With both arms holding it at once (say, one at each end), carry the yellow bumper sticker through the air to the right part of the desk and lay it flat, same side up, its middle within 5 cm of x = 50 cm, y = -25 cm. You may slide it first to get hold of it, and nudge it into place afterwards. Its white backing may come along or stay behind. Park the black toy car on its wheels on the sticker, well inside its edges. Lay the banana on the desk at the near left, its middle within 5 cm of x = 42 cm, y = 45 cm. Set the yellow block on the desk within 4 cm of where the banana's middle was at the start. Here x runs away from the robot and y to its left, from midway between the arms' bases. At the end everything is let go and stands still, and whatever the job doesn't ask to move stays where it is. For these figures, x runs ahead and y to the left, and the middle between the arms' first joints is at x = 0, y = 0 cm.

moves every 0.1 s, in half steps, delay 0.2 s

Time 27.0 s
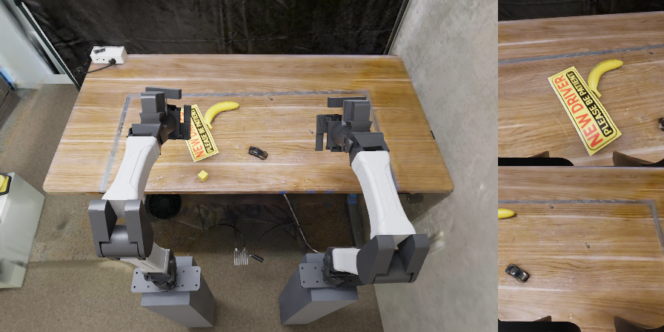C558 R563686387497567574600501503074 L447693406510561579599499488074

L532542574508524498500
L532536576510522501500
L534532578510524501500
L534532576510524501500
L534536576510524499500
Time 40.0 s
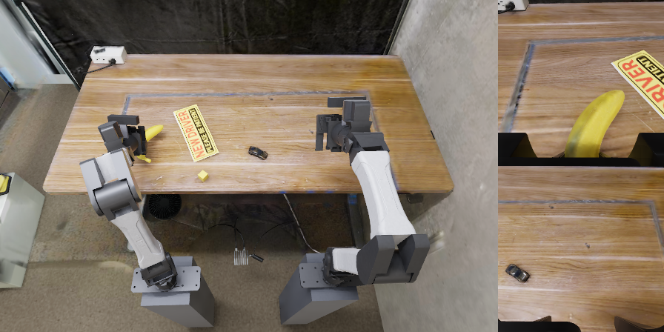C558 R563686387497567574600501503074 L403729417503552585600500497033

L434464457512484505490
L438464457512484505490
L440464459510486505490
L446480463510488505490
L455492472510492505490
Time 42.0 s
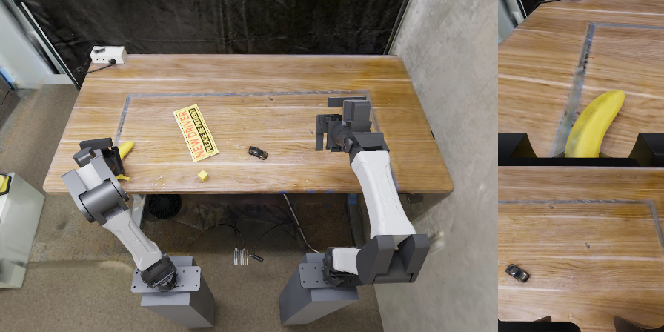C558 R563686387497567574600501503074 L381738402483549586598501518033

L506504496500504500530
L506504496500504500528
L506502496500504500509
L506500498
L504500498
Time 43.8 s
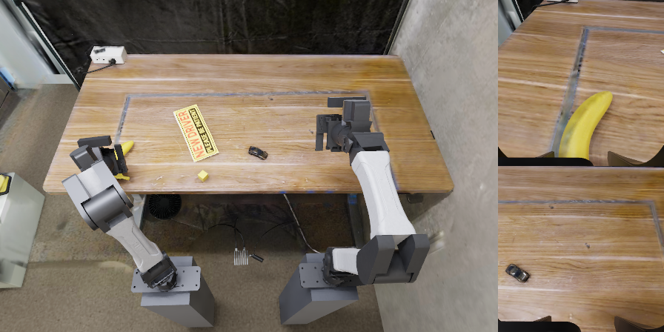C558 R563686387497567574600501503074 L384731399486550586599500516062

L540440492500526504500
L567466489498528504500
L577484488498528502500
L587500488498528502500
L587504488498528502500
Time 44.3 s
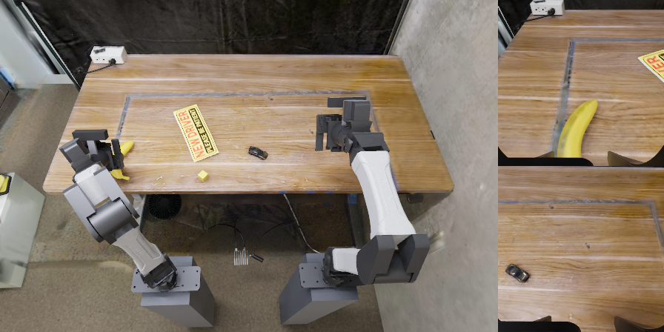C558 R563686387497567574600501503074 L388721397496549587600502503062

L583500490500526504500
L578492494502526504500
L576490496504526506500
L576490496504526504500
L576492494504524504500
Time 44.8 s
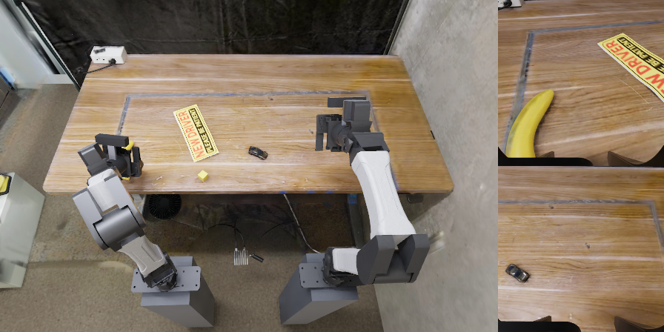C558 R563686387497567574600501503074 L405725393512553584599500486062

L576492494504524504500
L576492494504524504500
L576492494504524504500
L576492494504524504500
L576492494502524504500
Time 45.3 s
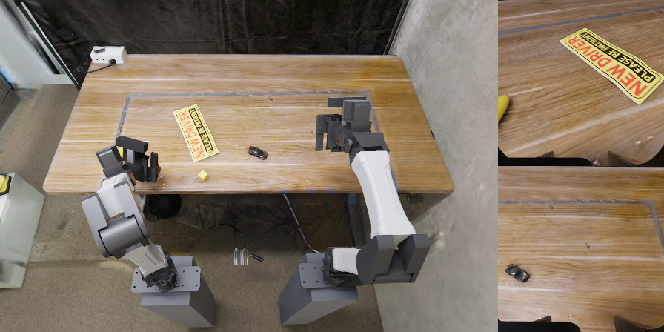C558 R563686387497567574600501503074 L421727390525554581595500470062

L576492494502524504500
L574492494504524504500
L575494490504522504500
L575494490502522502500
L572492494504520502500
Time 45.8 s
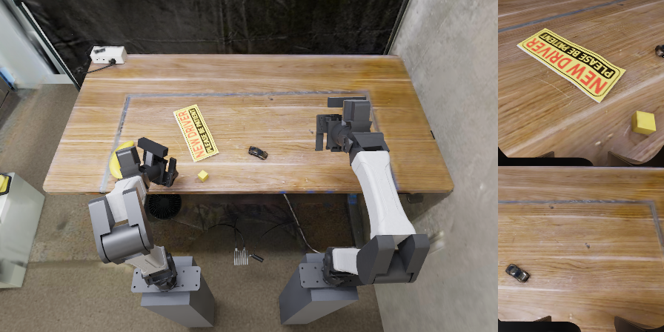C558 R563686387497567574600501503074 L437728387538555575589500454062

L562490497504518502500
L548490498504512502500
L536488504504510504500
L530488506506506504500
L528488505506506504500
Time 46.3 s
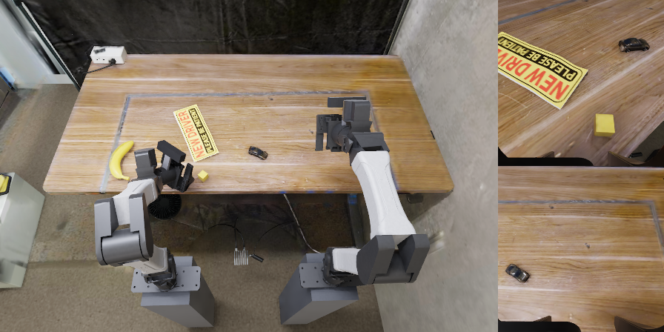C558 R563686387497567574600501503074 L450730384549556567581499442062

L522490505506504504500
L516488509506502502500
L513486511506500502500
L513486511506500504500
L515486511506500504500
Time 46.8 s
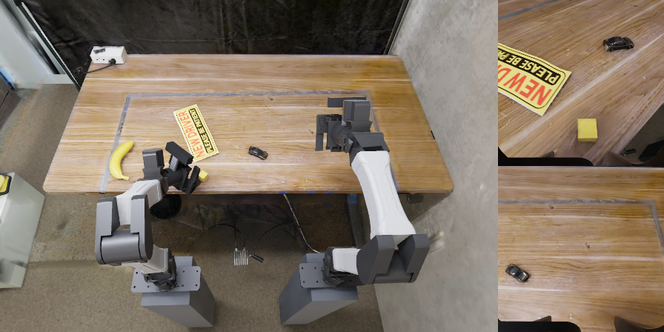C558 R563686387497567574600501503074 L456731382553557563577499437062

L511486511506498502500
L503486512506496502500
L499484514508496502500
L497484516508496502500
L497482516508496502500
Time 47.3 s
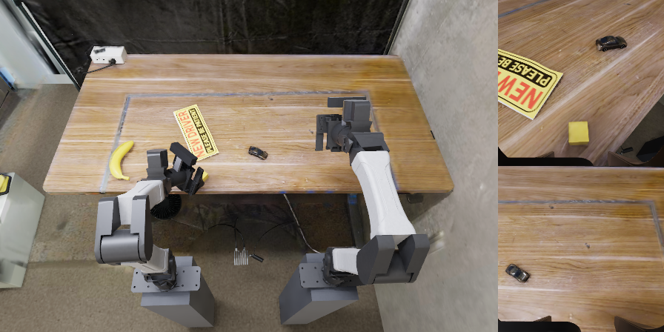C558 R563686387497567574600501503074 L459731381554557561575499434062

L497482516508496502500
L497484516508496502500
L499486514506496502500
L499490510
L500494506
L498494506
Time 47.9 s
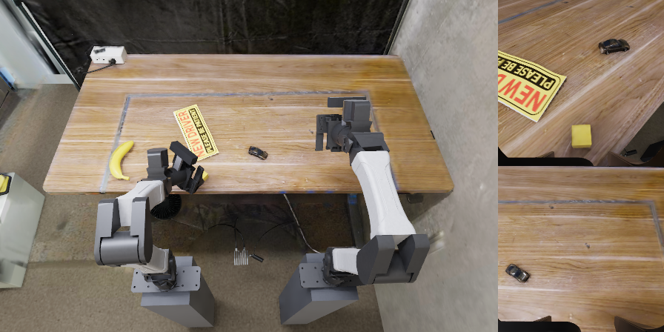C558 R563686387497567574600501503074 L459730382553556564576501436062

L500496504
L500496504
L500496504
L500496504
L500496504
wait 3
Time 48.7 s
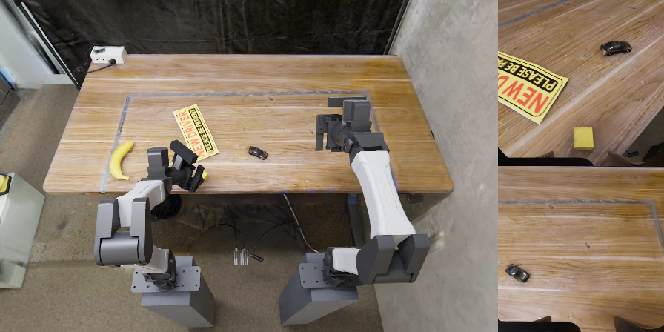C558 R563686387497567574600501503074 L459729383552556565577502436062

hold
L510508507
L517514515500498498500
L529524528
L532532534500494498500
L523536529500492500500
L511534523502492500500
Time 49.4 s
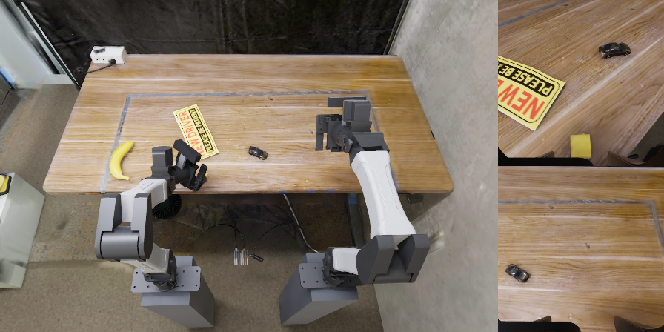C558 R563686387497567574600501503074 L462731385553556564577501436062

L499528518504494500500
L495530510
L498526500
L498522494
L499520488496498500460
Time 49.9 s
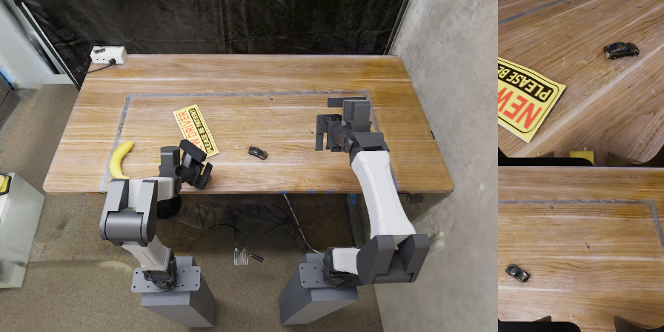C558 R563686387497567574600501503074 L464735389552555566578502437062

L499524486494498500460
L499524484494498500460
L499526482494498500473
L499526482492498502478
L499524482490500501478
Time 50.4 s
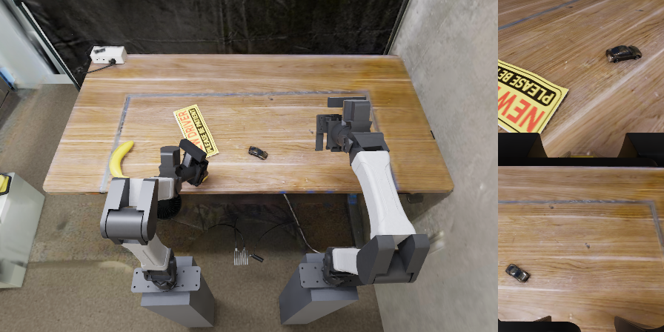C558 R563686387497567574600501503074 L464735391551553568578504438023

L499524482490500501478
L497512480490500501490
L497500480490500501490
L495482478490500501490
L495466478490500501490
L495456484492500502490
L494446496
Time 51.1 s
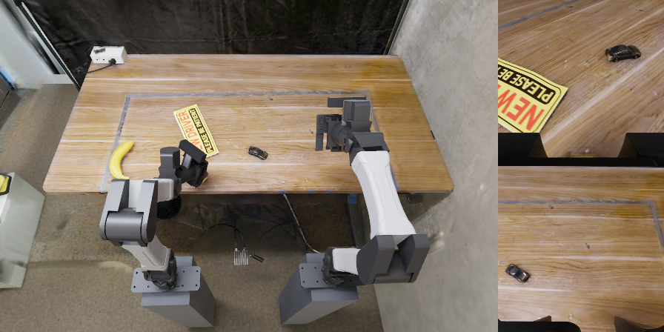C558 R563686387497567574600501503074 L464735389551554567579502438023

L495448510
L497452516510500501490
L497460518510500501490
L497462518512500501490
L497460520512500501490
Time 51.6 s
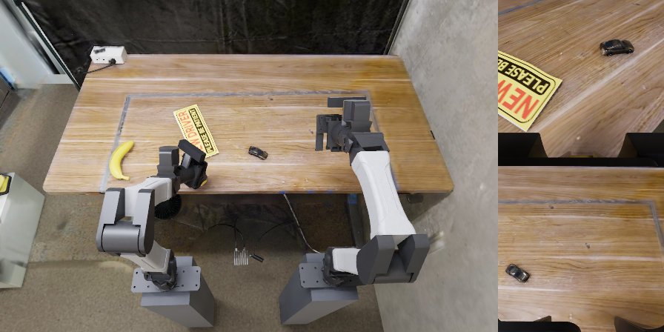C558 R563686387497567574600501503074 L464733385551559563579498438023

L497458522514502501490
L499462522512502499490
L499472518510502499490
L500488508
hold
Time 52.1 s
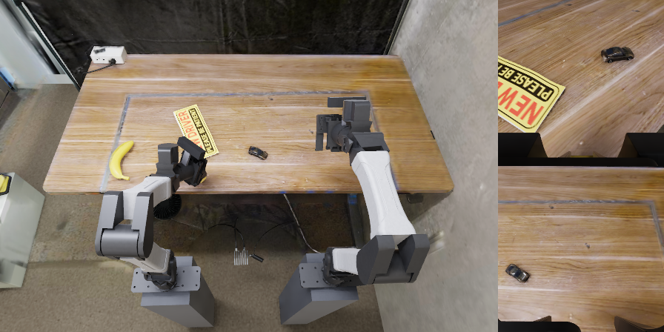C558 R563686387497567574600501503074 L464729387550556565579501438023

hold
hold
hold
hold
hold
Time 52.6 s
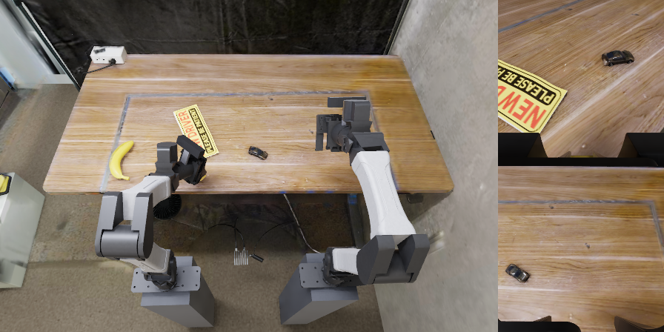C558 R563686387497567574600501503074 L464728387551555566578501438023

hold
L503502516500498500490
L504502532500494500490
L509500557500492500490
L510500577500488500490
L512502585500486500490
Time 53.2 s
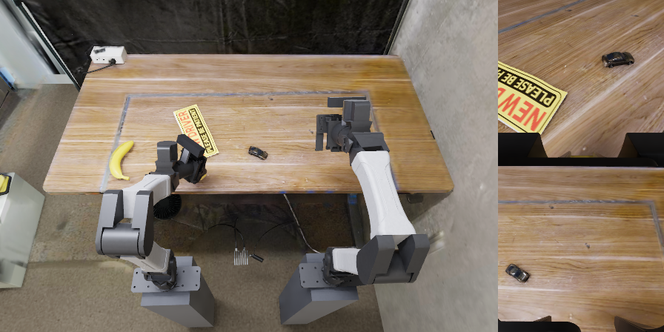C558 R563686387497567574600501503074 L464728389551555566578501438023

L512502585500484500490
L512506583500482500490
L512506583498482500490
L512508583498482500490
L512508583498480500490
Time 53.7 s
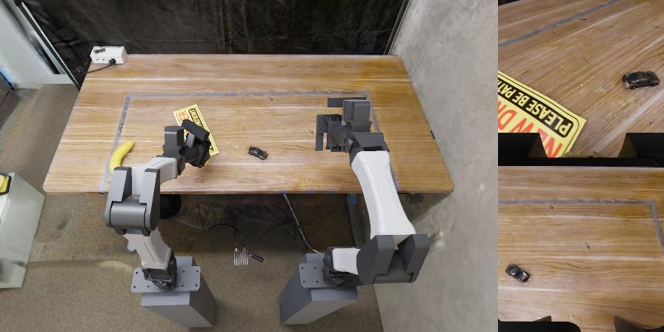C558 R563686387497567574600501503074 L466727405548554569582502442023

L512510579498480500490
L512514577496482500490
L512516577494482500490
L510518577494482500490
L512522571492482500490
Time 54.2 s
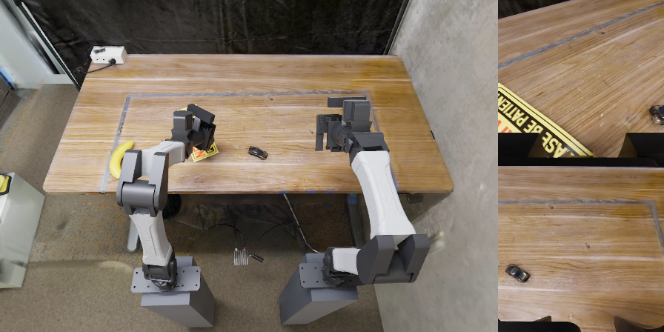C558 R563686387497567574600501503074 L468726422542552574586503449023

L513528565488482501490
L515534563486482501490
L515534563486482501490
L513536561486482499490
L513538561486482499490
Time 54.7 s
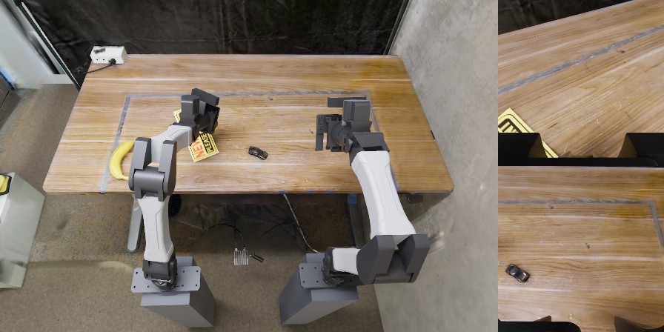C558 R563686387497567574600501503074 L471724440537550578589504455023

L513540561486482499490
L513542561486482501490
L515544557484482501490
L514546549484484501490
L510548531484486501490
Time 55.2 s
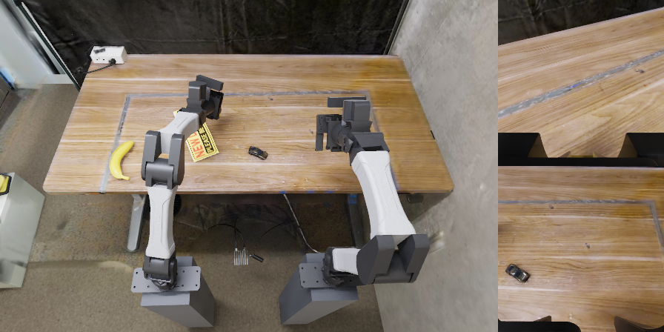C558 R563686387497567574600501503074 L473723456532549581592503462023

L507566510482488501490
L504576498482490501490
L506582494484492501490
L506572492486494501490
L508562492488494501490
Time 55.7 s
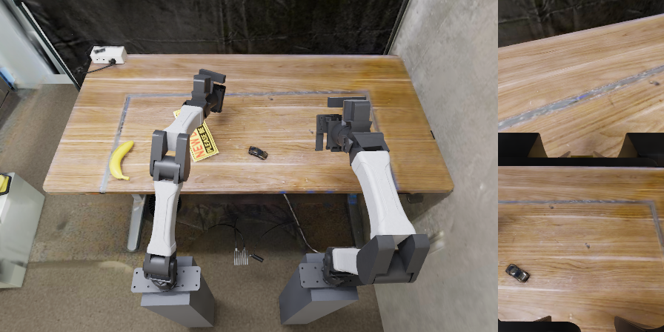C558 R563686387497567574600501503074 L474726464528550582594502467023

L508552494492494502490
L508550494492494500490
L510552495492496500490
L510556495492496500490
L510560495494496500490
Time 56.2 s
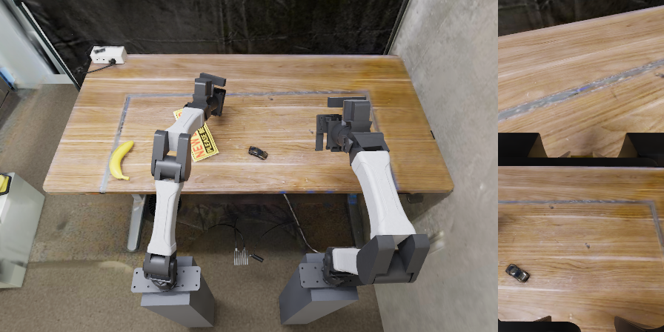C558 R563686387497567574600501503074 L473730464527552581594502467023

L510558495494496500490
L510552495494496500490
L510552493492496502490
L509552490492496502532
L509552490492496502532
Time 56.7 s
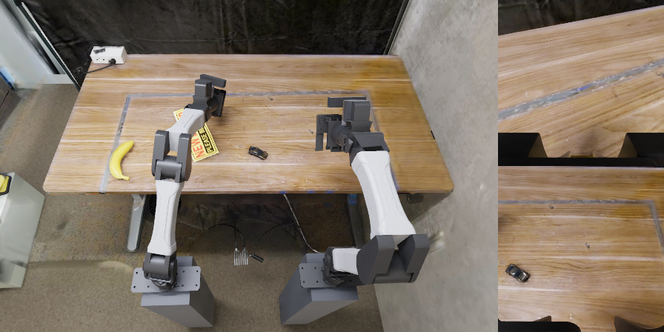C558 R563686387497567574600501503074 L474731465527552581595502467023

L509550490492496502530
L509546490492496500509
L505536490492498500500
L500518494
L496498500
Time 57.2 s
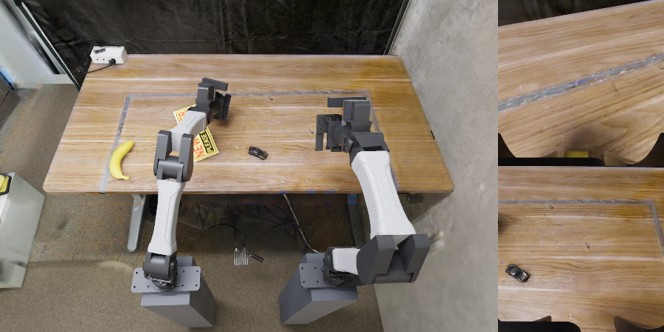C558 R563686387497567574600501503074 L475737464526554580595501468054

L496494502
L496494502
L496494502
L496494502
L496494502
L498494500
L500494500
L500494500
L500494500
L500494500
L502494500
L500494500
L500494500
L500494500
L500496500
L500494500
L500494500
L500496500
L500496500
L500496500
L500496500
L500496500
L500496500
L500496500
L500496500
L500496500
R486506505500502504460 L500472498498492494500
R469512510498504508460 L500448496497486486500
R453522518497508514460 L498420496495478476500
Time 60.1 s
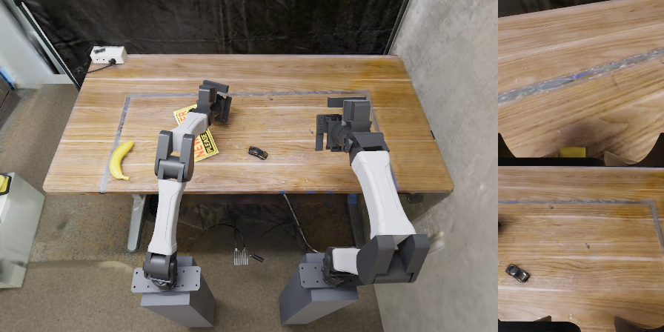C558 R563686387497567574600501503068 L475739463526555579595500469054

R439532523495512520461 L496398498496470468500
R435536527495516522482 L496400502496464462500
R434540529495518524500 L494412504496462460500
R434542529493520524500 L490432501494460458500
R432540529493522526500 L488450499492460458500
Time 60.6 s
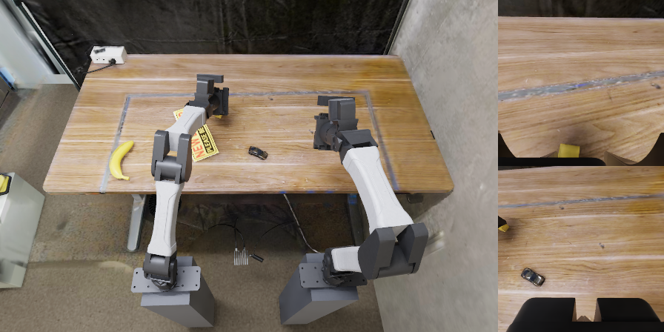C558 R553689390493568573600510501000 L476726462524555580597485482054

R432540529495522526500 L484460501490460457500
R432536529495522526500 L480462503490458457500
R432536531495522526500 L474476507490458457500
R430538530495520526500 L467484512492458458500
R430536530495520526500 L461498518492460458500
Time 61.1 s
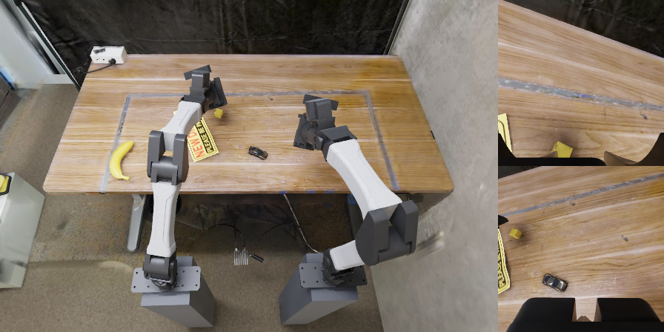C558 R539695395489570571597524492000 L474718461518555582592462505054

R428530530497520526500 L455514522492460458500
R428528532497522528500 L453522524492460458460
R428526534499522528500 L455532524492460456460
R426524536499522528500 L459536526492460456460
R426520538499520528500 L461542526490462457481
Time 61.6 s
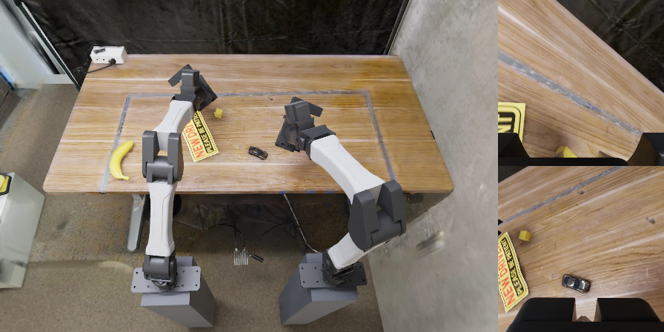C558 R525703398485572568591536482000 L465716464511555582577442528030

R424516540501520528500 L461552526490462457500
R424514542501520528500 L461556528488462457500
R422514540500520530500 L461554528490462457500
R422516540498520530500 L460548530490460457500
R422516538498520530500 L461548528490460455500
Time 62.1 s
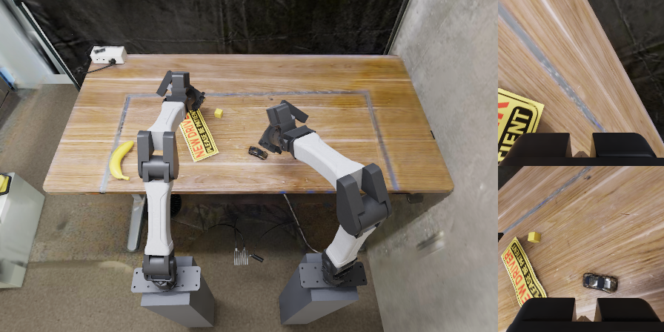C558 R511710403481572567583548472000 L457719467506558581552429547000

R422518538499520528500 L463550528490460455500
R422518538499520528500 L463556524490462457500
R422518538499520528500 L465560522488464459500
R424520538498520530500 L471556519490470465500
R424520538498520530500 L477548517491476472500
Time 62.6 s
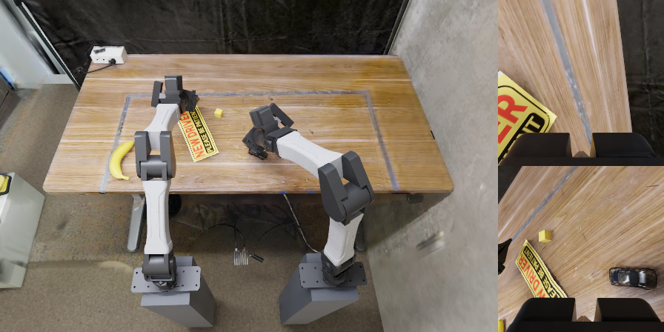C558 R497715407477571566572558463000 L449723470502560580521422559000

R422520536499520528500 L485540511493484482500
R420520536499518528500 L491536510495490488500
R420520536499518528500 L496534508496494494500
R422520534497518528500 L496536508496496496500
R424522534497520528500 L496538506
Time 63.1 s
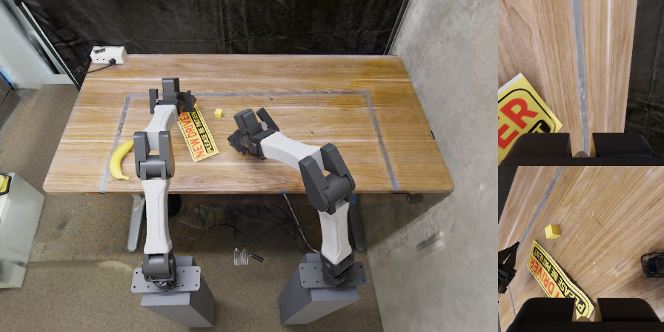C558 R483721412472569566559567455000 L446726471501562578504422562000

R424524534497520528500 L496538506
R426524532497518526500 L496534504
R432524529497516524500 L496522504
R447518523497514520500 L496504504
R457516522497512518500 L496488506
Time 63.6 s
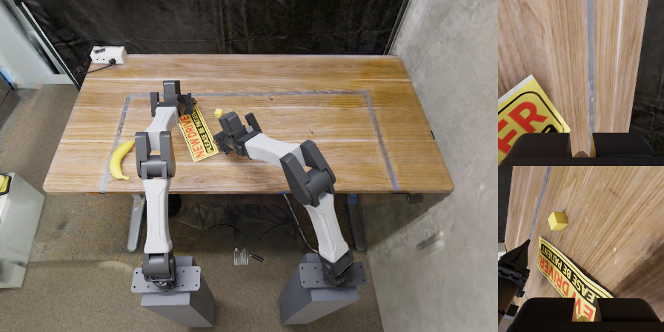C558 R469726417468567567544573448000 L446731471501564577503423564000

R463514520499512514500 L498484506
R467514520499510512500 L500488504
R469516514499508510500 L502494502
R473516511498508508500 L502496500
R475516511498506508500 L502496500
